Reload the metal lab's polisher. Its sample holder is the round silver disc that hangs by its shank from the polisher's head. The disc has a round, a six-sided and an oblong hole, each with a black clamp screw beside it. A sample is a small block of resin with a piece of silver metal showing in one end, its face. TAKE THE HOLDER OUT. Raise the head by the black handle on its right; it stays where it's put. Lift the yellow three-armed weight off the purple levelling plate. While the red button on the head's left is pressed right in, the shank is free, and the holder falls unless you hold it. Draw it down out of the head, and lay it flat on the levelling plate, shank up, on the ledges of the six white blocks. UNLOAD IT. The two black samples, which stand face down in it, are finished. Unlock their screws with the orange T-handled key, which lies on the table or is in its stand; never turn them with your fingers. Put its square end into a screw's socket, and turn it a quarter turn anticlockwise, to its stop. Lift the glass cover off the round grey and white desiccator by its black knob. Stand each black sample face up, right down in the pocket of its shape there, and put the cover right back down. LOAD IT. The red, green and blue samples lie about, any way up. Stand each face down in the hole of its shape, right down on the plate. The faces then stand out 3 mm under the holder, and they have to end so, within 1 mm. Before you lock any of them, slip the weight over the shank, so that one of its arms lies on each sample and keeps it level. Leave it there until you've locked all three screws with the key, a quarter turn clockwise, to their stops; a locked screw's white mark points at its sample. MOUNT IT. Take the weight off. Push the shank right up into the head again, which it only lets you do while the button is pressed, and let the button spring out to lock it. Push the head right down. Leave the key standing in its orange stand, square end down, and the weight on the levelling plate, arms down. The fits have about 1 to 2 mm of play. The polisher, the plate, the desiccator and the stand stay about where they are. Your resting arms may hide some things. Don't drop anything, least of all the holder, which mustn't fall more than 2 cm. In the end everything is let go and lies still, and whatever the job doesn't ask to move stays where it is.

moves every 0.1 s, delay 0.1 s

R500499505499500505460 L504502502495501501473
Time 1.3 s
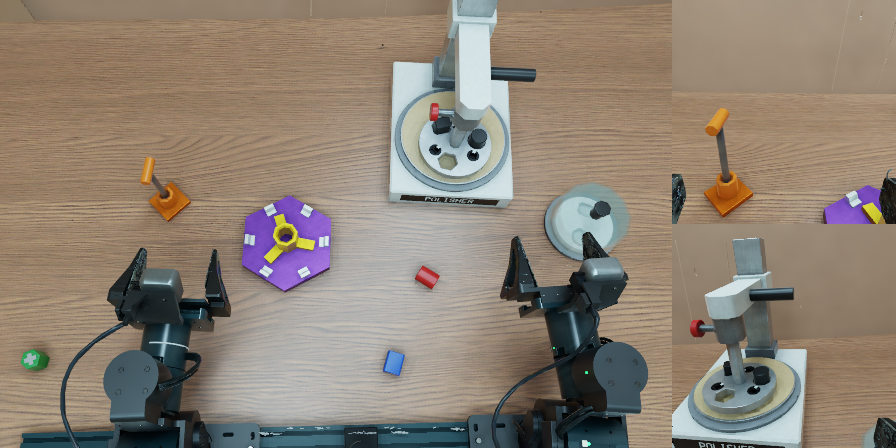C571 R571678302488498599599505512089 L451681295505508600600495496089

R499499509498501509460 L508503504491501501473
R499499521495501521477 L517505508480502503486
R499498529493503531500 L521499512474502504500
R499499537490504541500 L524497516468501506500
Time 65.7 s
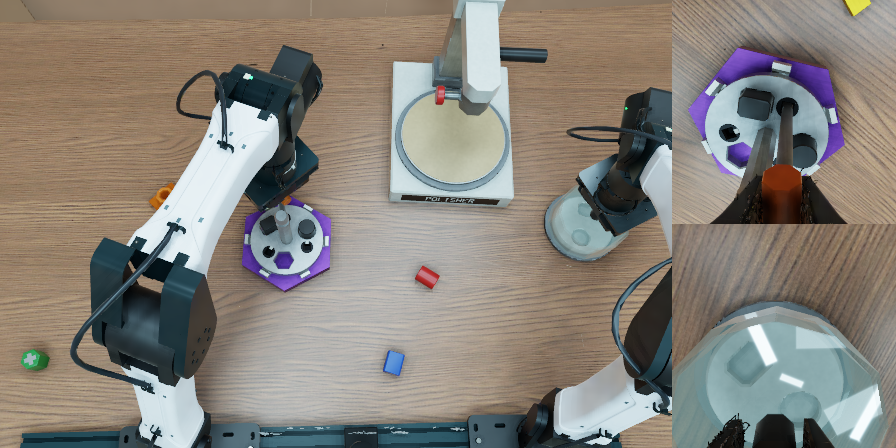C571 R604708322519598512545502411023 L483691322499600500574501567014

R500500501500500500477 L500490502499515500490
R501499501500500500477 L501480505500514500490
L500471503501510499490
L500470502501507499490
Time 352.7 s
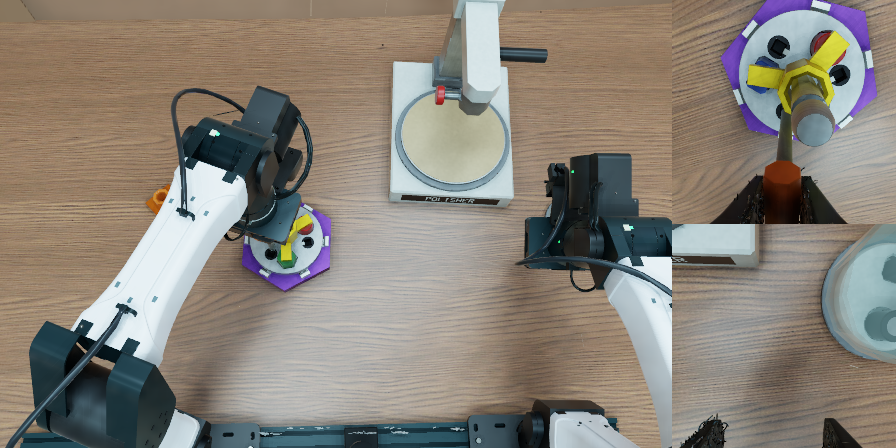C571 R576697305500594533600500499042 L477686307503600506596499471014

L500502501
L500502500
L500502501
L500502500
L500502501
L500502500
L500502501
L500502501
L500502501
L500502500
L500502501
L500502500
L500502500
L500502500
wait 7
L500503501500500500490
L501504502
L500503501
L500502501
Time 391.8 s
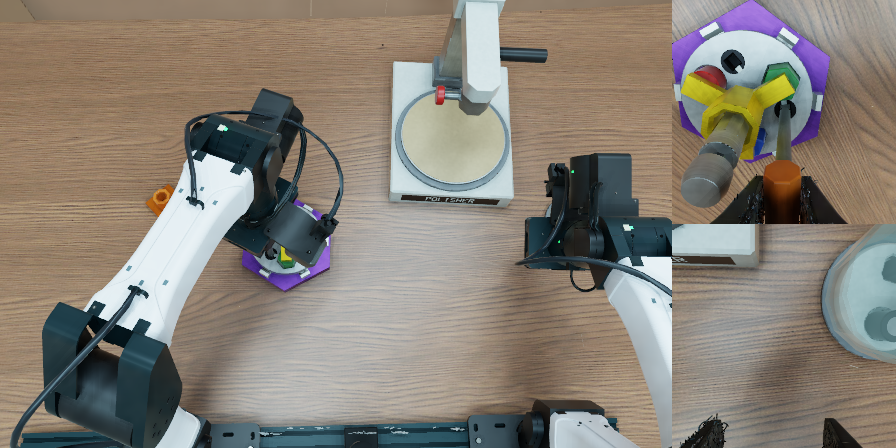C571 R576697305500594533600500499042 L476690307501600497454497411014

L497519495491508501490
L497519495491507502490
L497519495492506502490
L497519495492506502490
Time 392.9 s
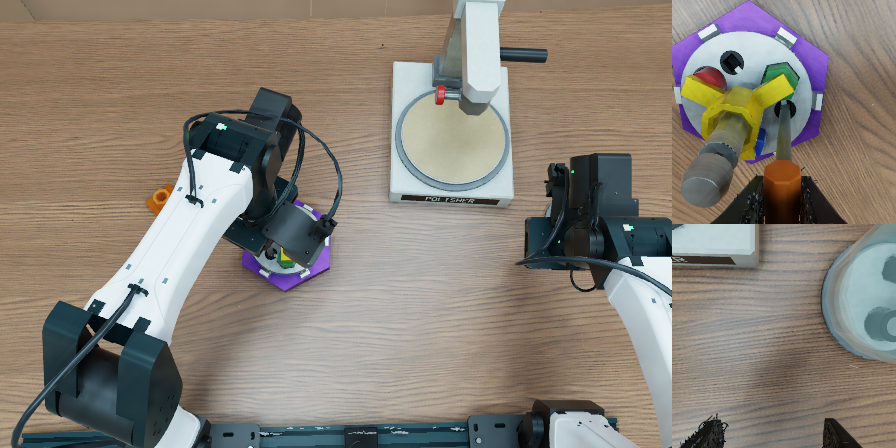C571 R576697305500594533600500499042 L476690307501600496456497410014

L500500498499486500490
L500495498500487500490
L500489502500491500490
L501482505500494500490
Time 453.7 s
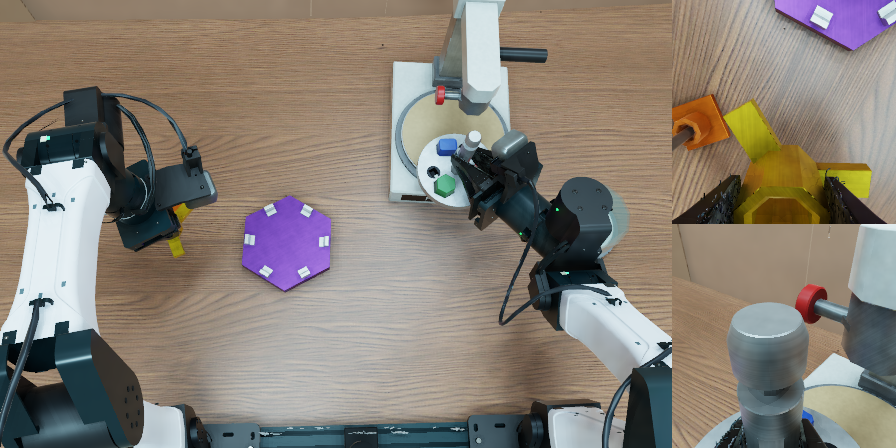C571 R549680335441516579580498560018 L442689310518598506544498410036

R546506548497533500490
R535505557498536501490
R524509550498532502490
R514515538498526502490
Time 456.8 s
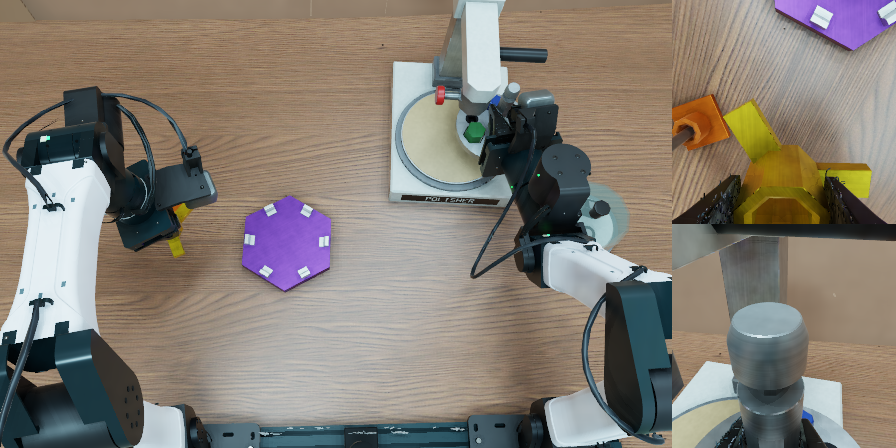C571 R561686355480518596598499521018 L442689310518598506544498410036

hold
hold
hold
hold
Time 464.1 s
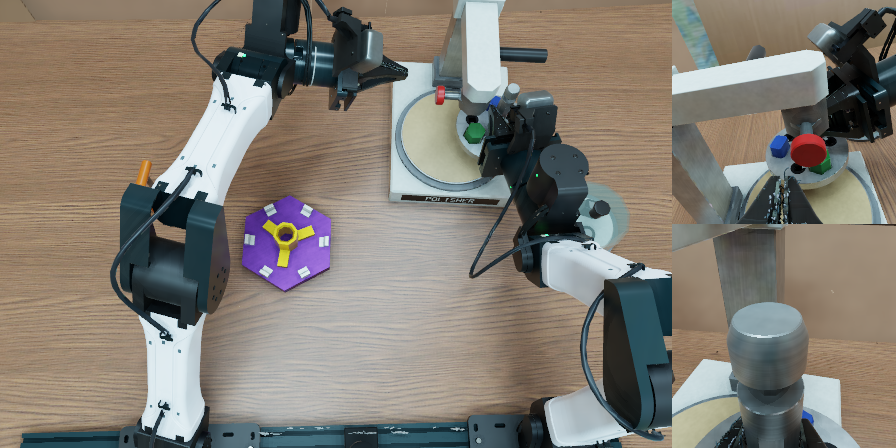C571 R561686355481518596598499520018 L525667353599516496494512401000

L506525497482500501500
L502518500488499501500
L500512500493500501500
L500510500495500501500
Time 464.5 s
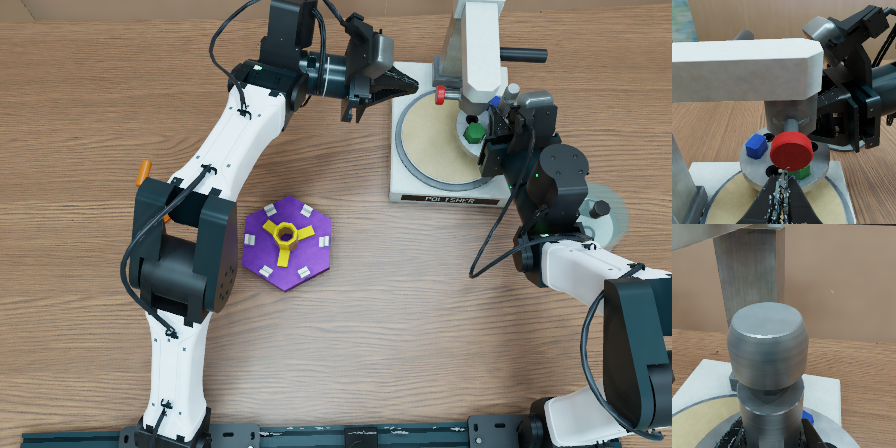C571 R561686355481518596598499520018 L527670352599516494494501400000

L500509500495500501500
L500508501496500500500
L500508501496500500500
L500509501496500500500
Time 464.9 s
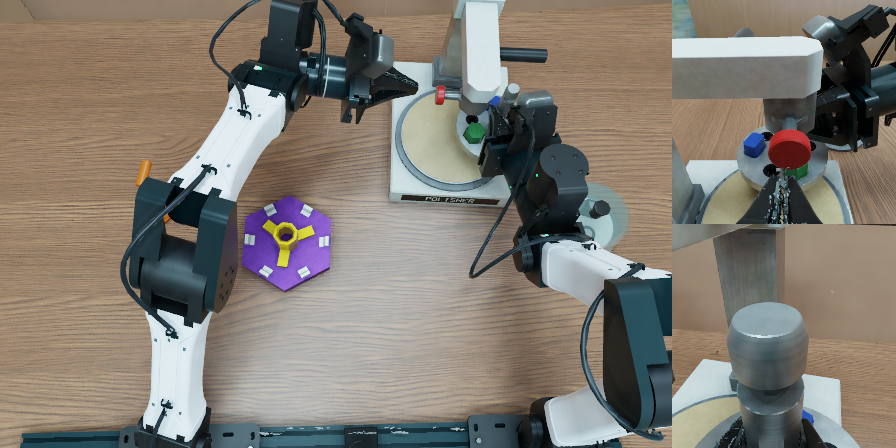C571 R561686355481518596598499520018 L527670352599516494494500400000

L500509500496500501500
L500510500496500501500
L500510501496500501500
L500509501497500501500
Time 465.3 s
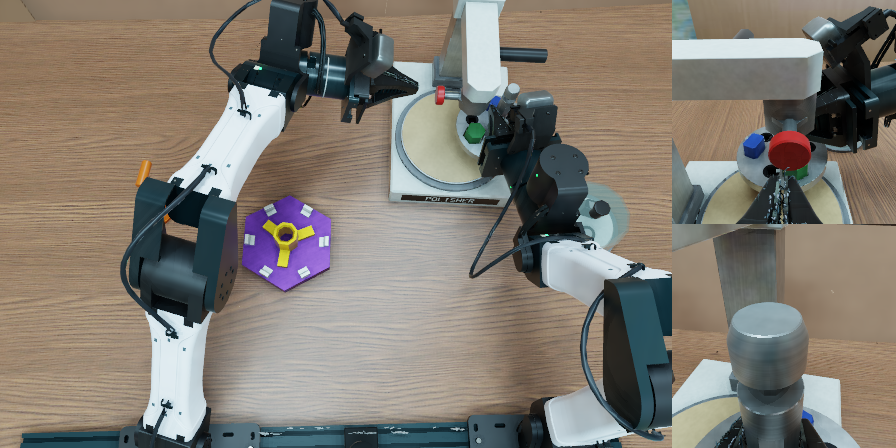C571 R561686355481518596598499520018 L527670352599516494494500400000

L500509501497500501500
L500509501
L500508501
L500508501
L500508501
L500508501
L500508501
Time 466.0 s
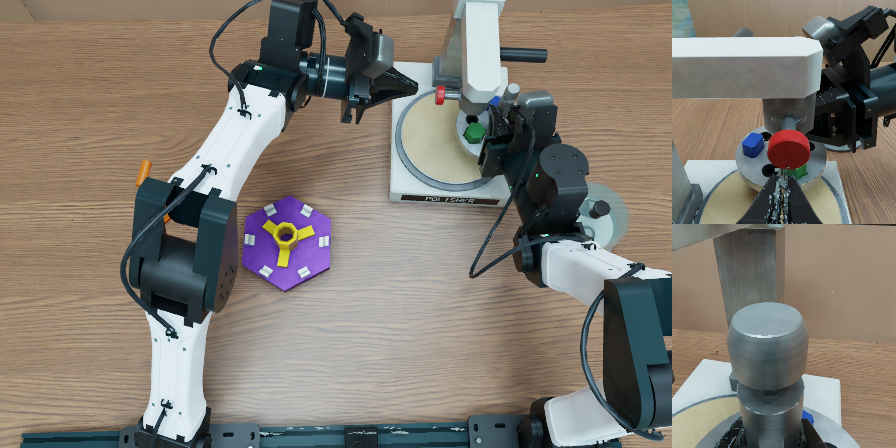C571 R561686355481518596598499520018 L527671352599516494494498400000

L500507502
L500505501
hold
hold
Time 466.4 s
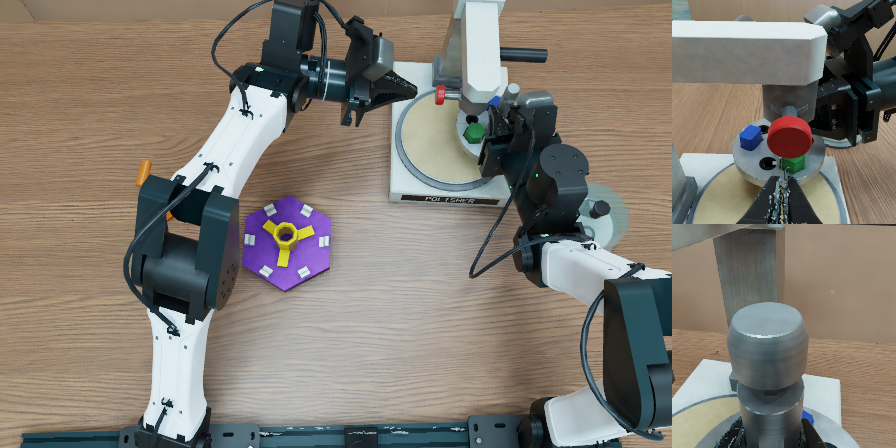C571 R561686355481518597598499520018 L527673352598517494494496400000

hold
R497506500
R494512500500499500490
R492519500
R492525498497498500490
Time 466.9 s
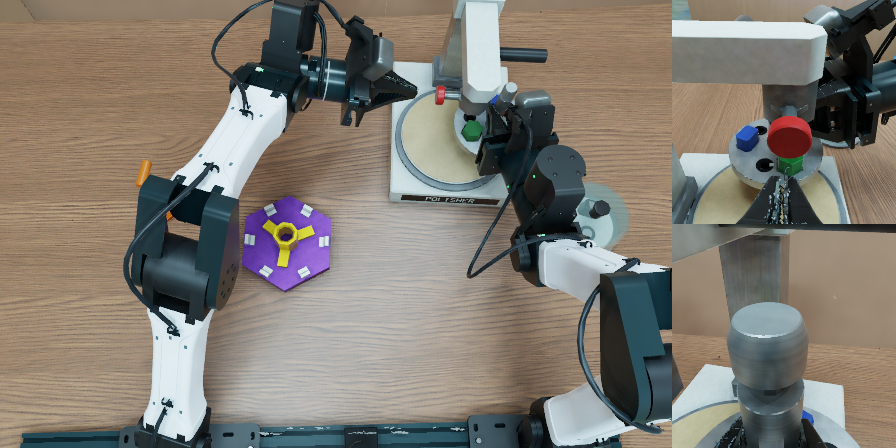C571 R559687356480515597598498521018 L527673352598517494494496400000

R496521497497499500490
R499515495497500500490
R500511494
R500510494
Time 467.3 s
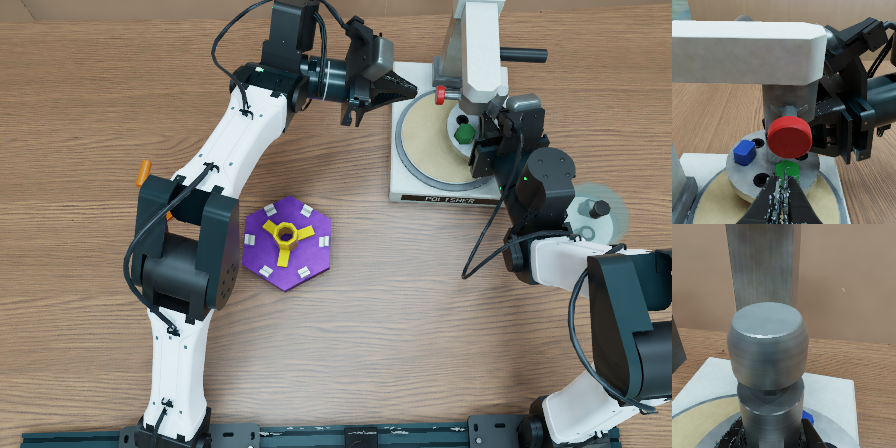C571 R558690357479515596598498522018 L527673352598517494494496400000

R501510494
R501511494497500500490
R501511494
R501511494
R501511494497500500490
R501511494497500500490
R501511494497500500490
R501510495
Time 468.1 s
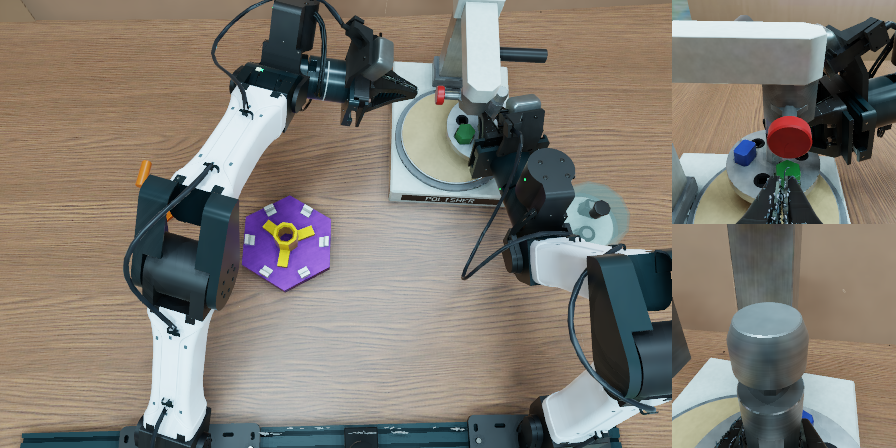C571 R558690356479516596598499522018 L527673352598517494494496400000

R501507497
R500503498
hold
hold
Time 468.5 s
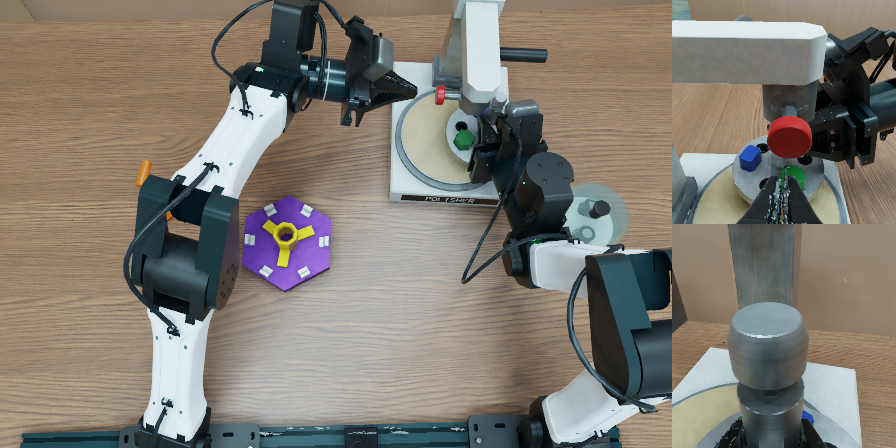C571 R558692355479518596598499522018 L527673352598517494494496400000

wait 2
R500504500
R500508501
R500509501
R500508499
R500503499
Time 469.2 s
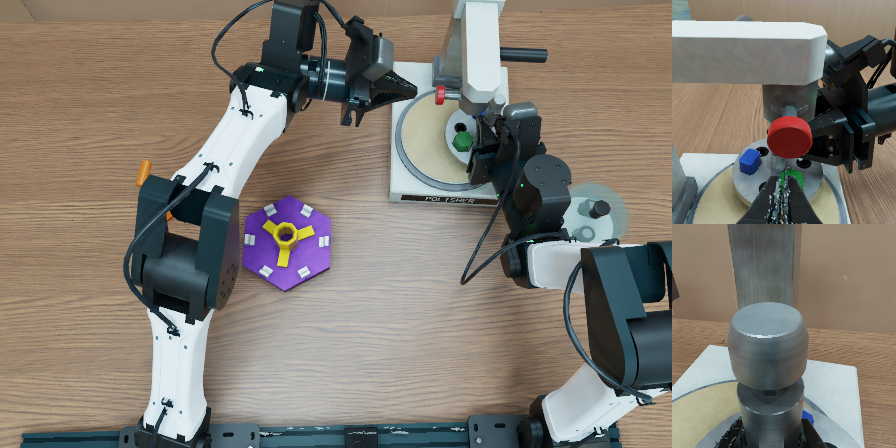C571 R558695355479518596598499522018 L527673352598517494494496400000

hold
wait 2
R497499500500499501490 L503499500
R494499499 L505499500
R487499498500497500490 L511500499
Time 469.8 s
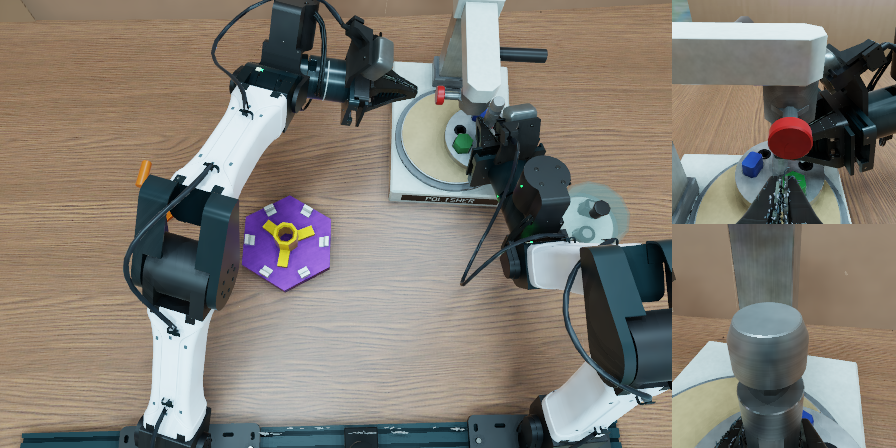C571 R558695355479518596598499522018 L527673352598516494494498400000

R480499497500495500490 L517501498
R477499496500494500490 L520502498497500500500
R477499496500494500490 L520504499496499501500
R481499497500495500490 L516506500495498502500
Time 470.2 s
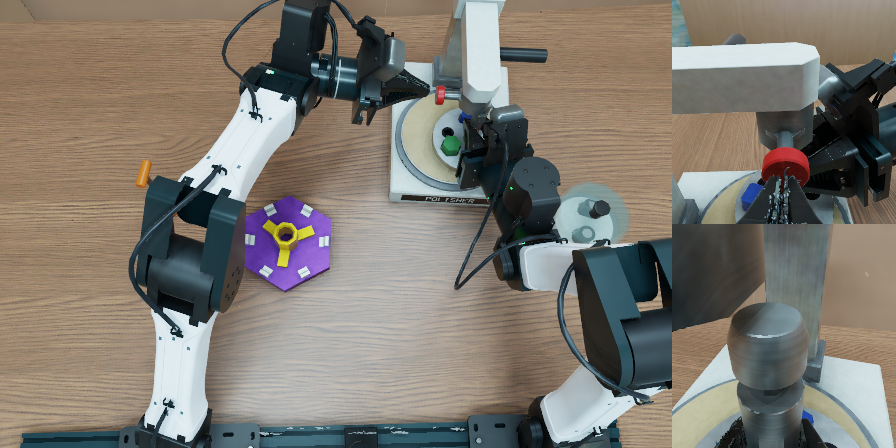C571 R551695354473518595596499527018 L532670351599514492491502400000

R486499498500497500490 L514508501495498502500
R492499499 L514508500496498502500
R496499500 L517508497496499502500
R498499500 L519508494496501502500
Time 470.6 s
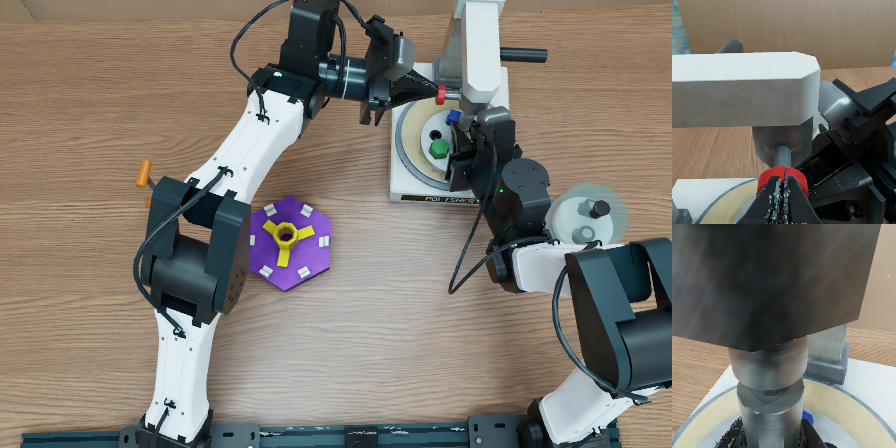C571 R548695353470518594595500530018 L534670351599514492492500400000

L521509491497502502500
L521509490497502502500
L521509490497503501500
L520509490497503501500
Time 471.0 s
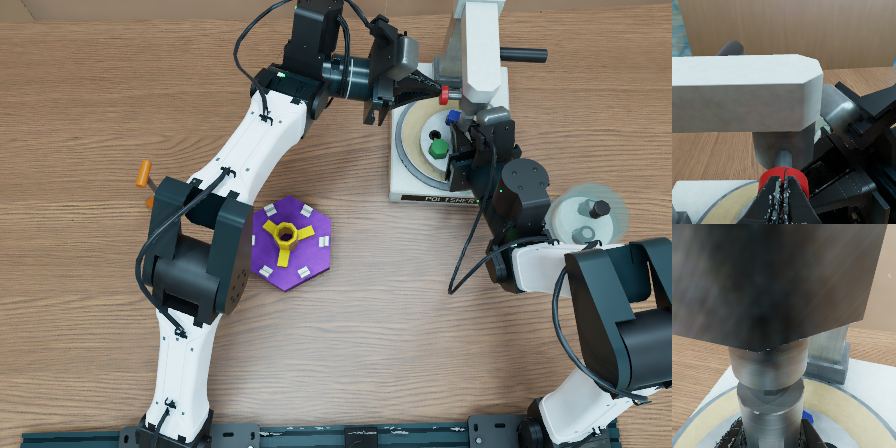C571 R548695353470518594595500530018 L535670351599514492492500400000

L519509490496503501500
L518509490496503502500
L518509490496503502500
L518508490497503501500
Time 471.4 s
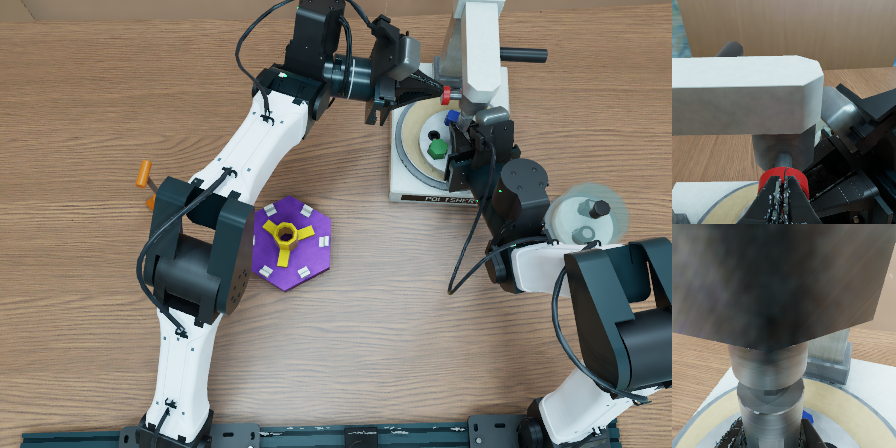C571 R548695353470518594595500530018 L535670351599514492492499400000

L518509490497503501500
L518509490497503501500
L517509490497502501500
L517509490497502501500
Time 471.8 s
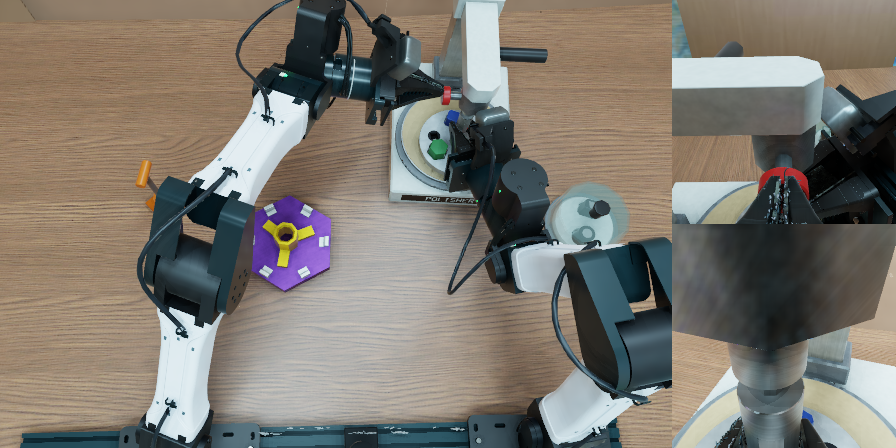C571 R548695353470518594595500530018 L535670351599514492492500400000

R500498501 L517510489497503502500
R500498501 L517511489496503502500
R500498501 L517510489496503502500
R500498501 L517510489497503502500
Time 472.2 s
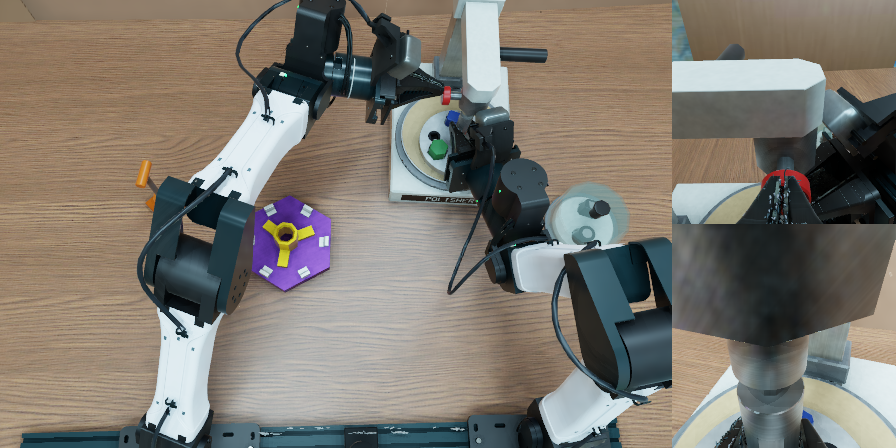C571 R548695353470518594595500530018 L535670351599514492492500400000

R500498501 L517510489497503502500
R500498501 L517510489497503502500
R500498501 L517510489497503502500
R500498501 L517510489497503502500
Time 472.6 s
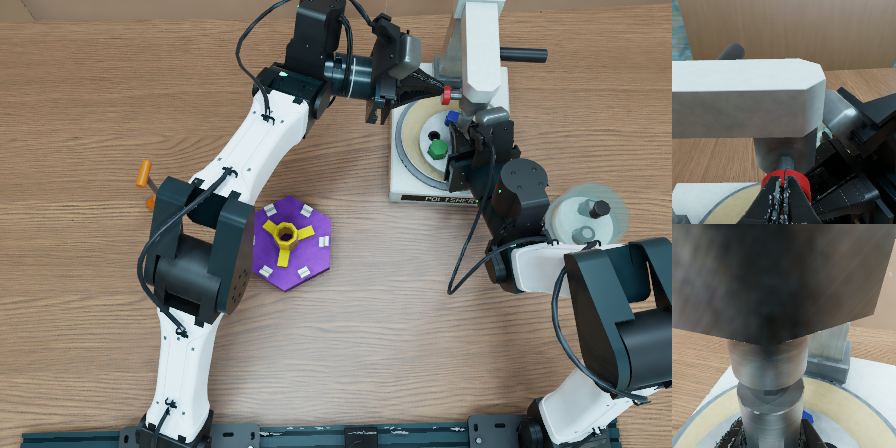C571 R548695353470518594595500530018 L535670351599514492492500400000

R500498501 L517510489497503501500
R500498501 L517510489497503501500
R500498501 L517511489497503502500
R500498501 L517511489496503502500
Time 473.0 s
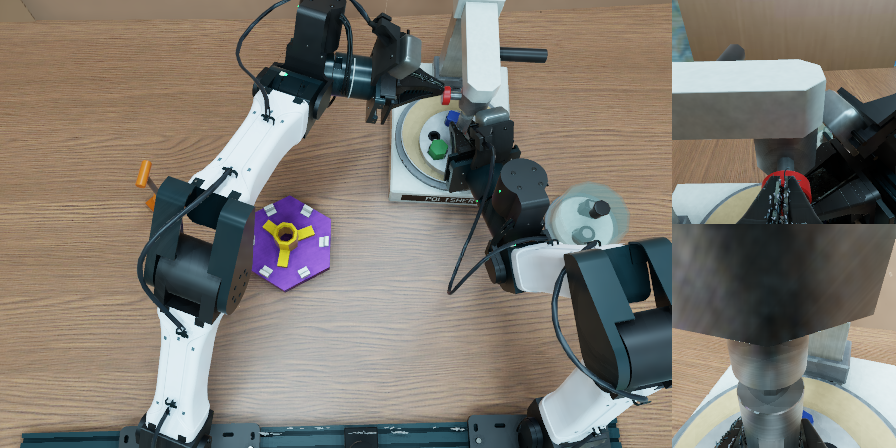C571 R548695353470518594595500530018 L535670351599514493492500400000

R500498501 L517511489496503502500
R500498501 L517511489496503502500
R500498501 L517511489496503502500
R500498501 L517511489497503501500
R500493501502499500490 L517511489497503501500
R500489502504499501490 L517511489496503502500
R499486502506500501490 L517512488496503502500
R499482502508500501490 L517511489496503502500
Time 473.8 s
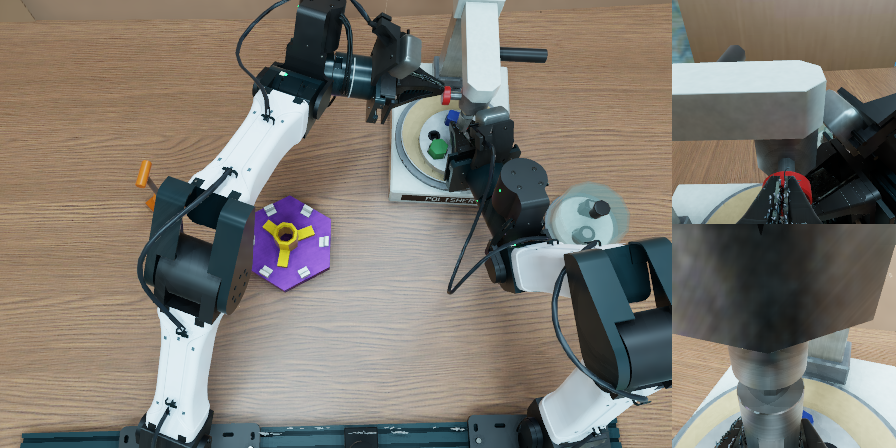C571 R548694354470517594595499530018 L535669351599514493492500400000

R500485502506500501490 L517511489496503502500
R500492501503500501490 L517511489496503502500
R500494500 L517511489496503502500
R500495500 L517511488496503502500
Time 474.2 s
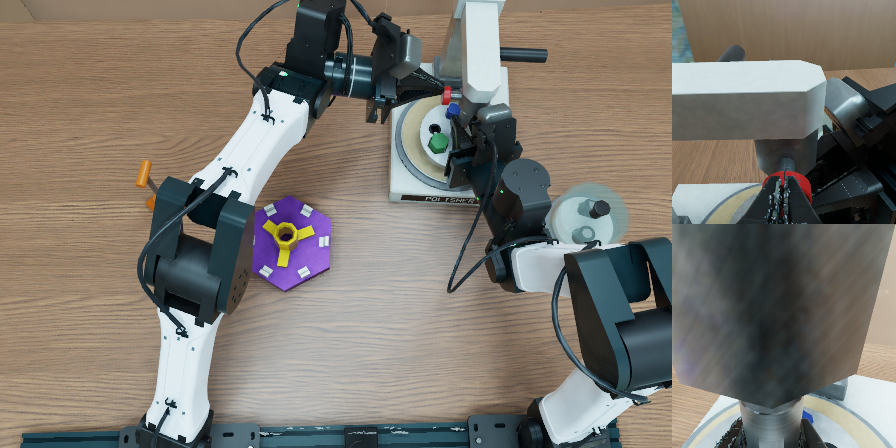C571 R548691354470513595595499530018 L535669351599514493492500400000

R500495500 L517511489496503502500
R500494500 L517511489496503502500
R500494500 L517511489496503502500
R500494500 L517511489496503502500
R499475504507500501490 L517511489496503502500
R498455509511500502490 L517511489496503501500
R498452508511500502490 L517511489497503501500
R498448508511500502490 L517512488496503502500
R498444508512500502490 L517512488496503502500
R498440508513500502490 L517512488496503502500
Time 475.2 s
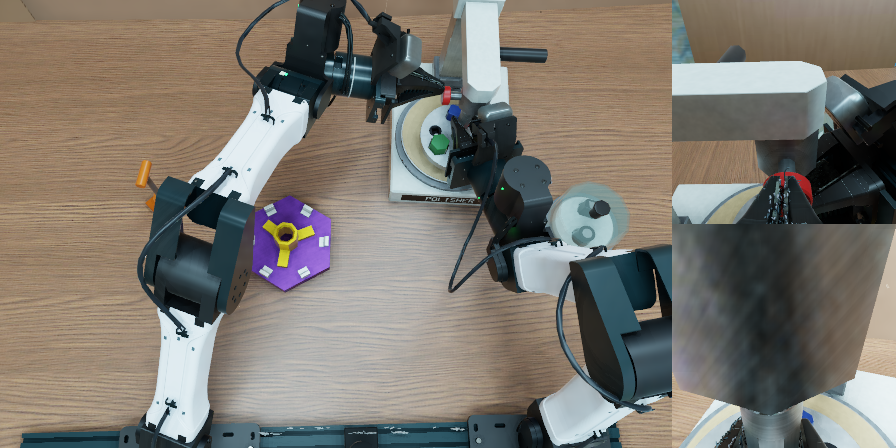C571 R548691353470518594595500530018 L535669351599514493492500400000

R498435508514500503490 L517512488496503502500
R498431508515500503490 L517512488496503502500
R498428509516500503490 L517512488496503502500
R498431507515500503490 L517512488496503502500
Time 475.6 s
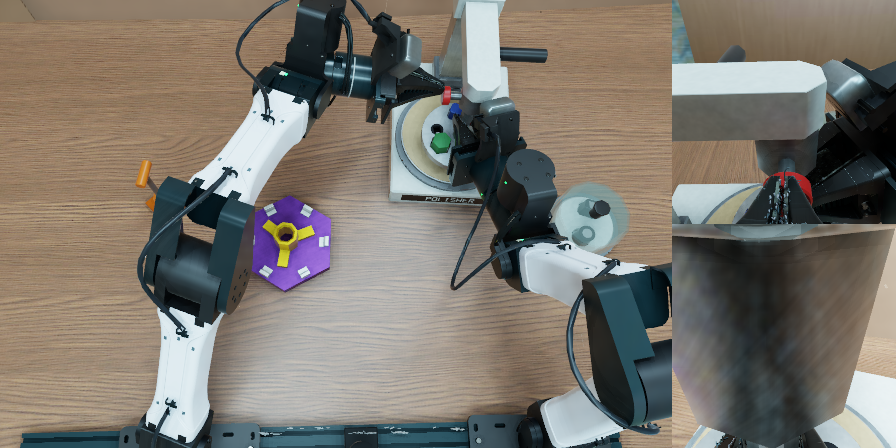C571 R548685354471517594595500530018 L535669351599514493493500400000

R498447506513499502490 L517512488496503502500
R498451506513499502490 L517512488496503502500
R498452506514499502490 L517512488496503502500
R499452506514499502490 L517512488496503502500
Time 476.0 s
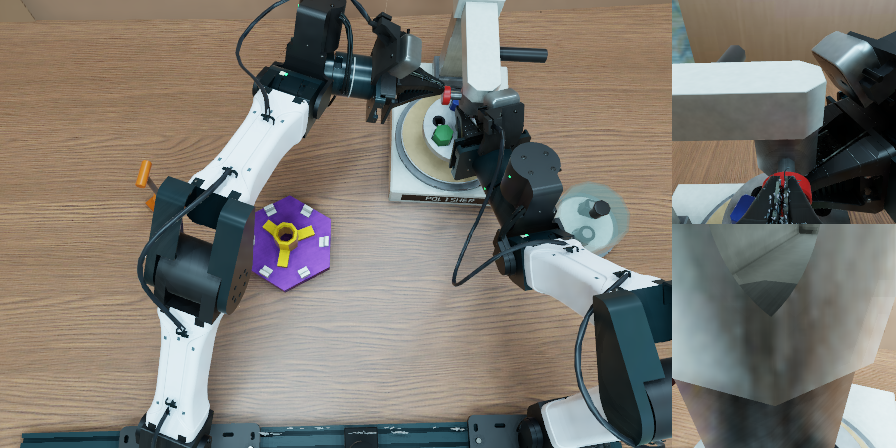C571 R548684353471518594595500530018 L535669351599514493493500400000

R499452506514500502490 L517512488496503502500
R499452506514500502490 L517512488496503502500
R499452506514500502490 L517512488496503502500
R498452506514499502490 L517512488496503502500
R498452506514499502490 L514511489497503501500
R498453506513499502490 L512510490497502501500
R499453506513499502490 L507508493497502501500
R499453506513500502490 L501507495498501501500
R499453506513500502490 L496505497
R499453506514500502490 L490503499499500500500
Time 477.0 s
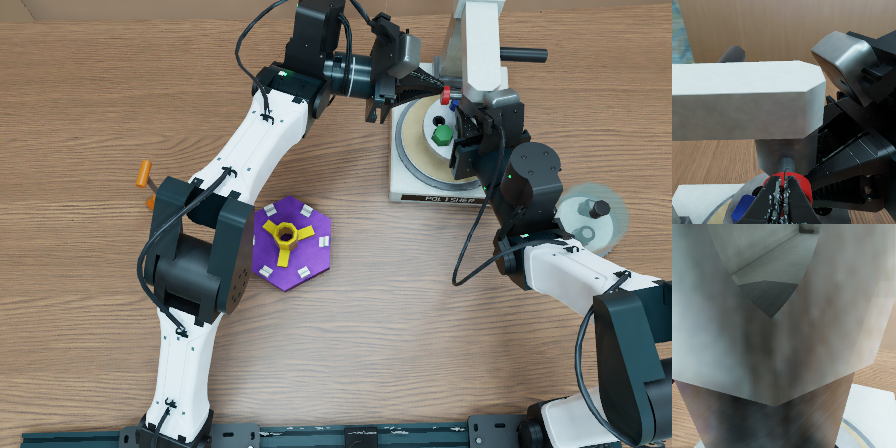C571 R548684353471518594595500530018 L534669352599514492492501400000

R499460505511499502490 L487502500
R499468504509499501490 L484502499
R499484502505500501490 L480502497
R500501499500500500490 L475501499
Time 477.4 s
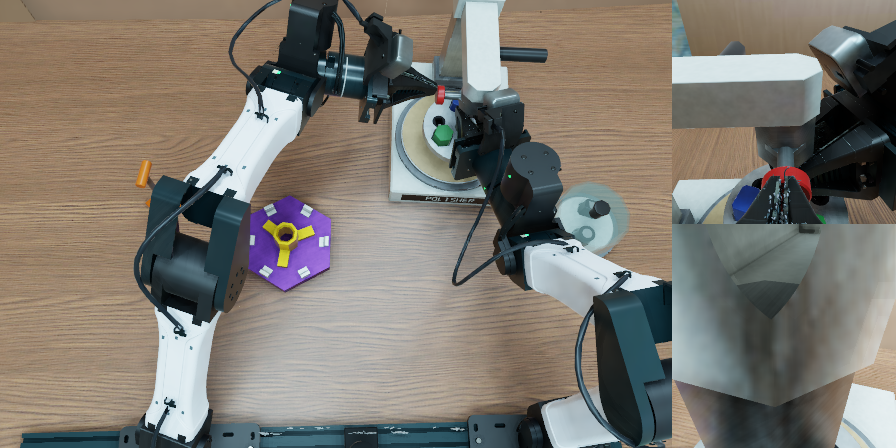C571 R548684353471518594595500530018 L532670352599514492492500400000

R500508498498500500490 L477499499
R500514498496500499490 L482496497
R500514498496500499490 L489494495
R500513498496500499490 L494493494
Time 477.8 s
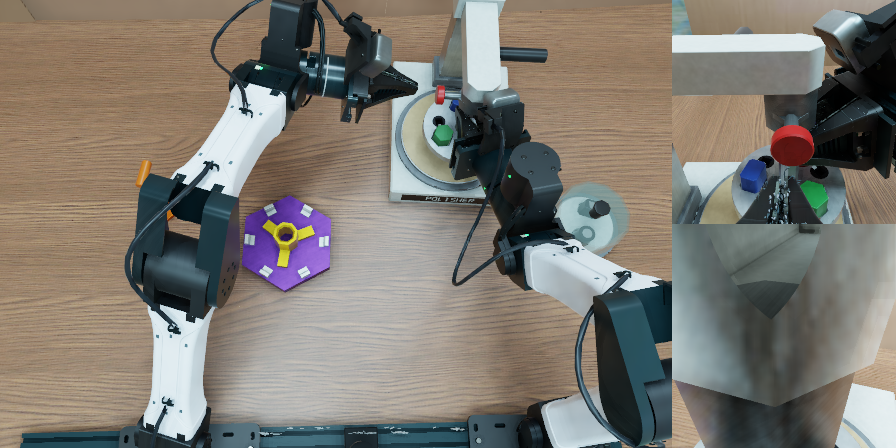C571 R548684353471518594595500530018 L526672353599514492492499400000

R500513498496500499490 L495493495
R501513498496500499490 L495493495
R500513498497500499490 L495494495
R500513498496500499490 L495493495
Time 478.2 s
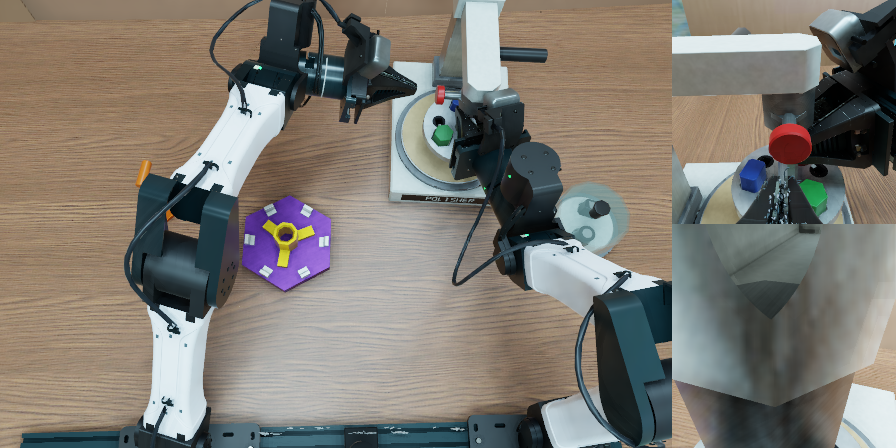C571 R548684353471518594595500530018 L526672353599514492492500400000

R500513498496500499490 L495493495
R500513498496500499490 L495493495
R500513498497500499490 L495493495
R500513498496500499490 L495493495
R501514498496500499490 L495494495
R500513498497500499490 L495492496
R500513498496500499490 L496491498
R501514498496500499490 L497492498
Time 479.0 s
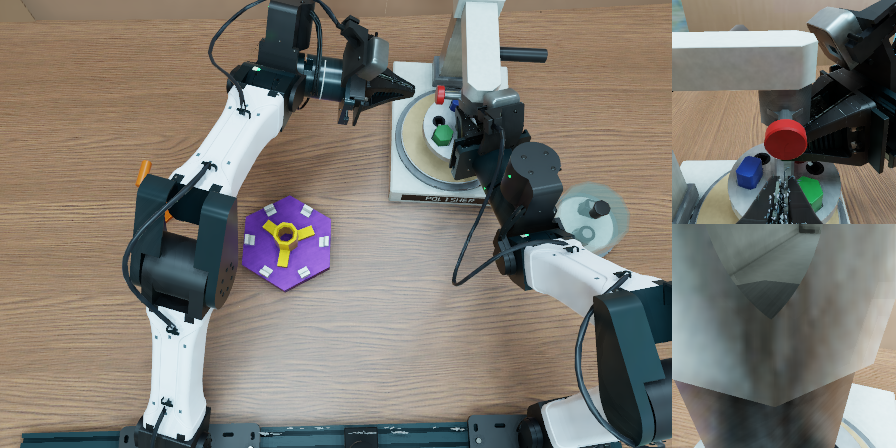C571 R548684353471518594595500530018 L526672352599514492492499400000

R500513498496500499490 L498492498
R500513498496500499490 L498492498
R500513498497500499490 L498492498
R500513498497500499490 L498492498
R501513498496500499490 L498492498
R500514498496500499490 L498493498
